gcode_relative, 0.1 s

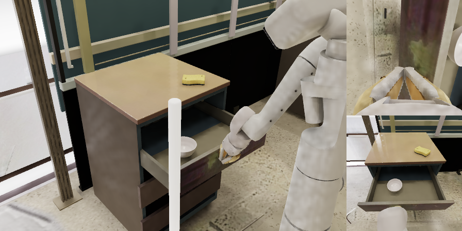R 378 18 -159, 44 1 -90, 90 3 44, 0. Camera -280 867 685, 65 -57 -51, -66 -75 0

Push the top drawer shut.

G91 G1 X10.6 Y-0.3 Z0.1 A0.0 B-0.2 C0.0 S0.0
